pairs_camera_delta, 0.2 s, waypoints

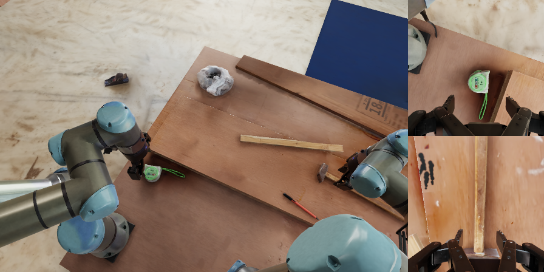R 507 156 838, -1 45 89, -54 75 -38, 60. L -207 95 790, 0 45 89, 13 -89 44, 87. Camera 881, 0 -44 -90

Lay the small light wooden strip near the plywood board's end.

R: position x=-20 y=-40 z=-27 rotation rx=+0.6 ry=-2.8 rz=-5.7 grip=-1 | L: position x=+0 y=+0 z=+0 grip=+1
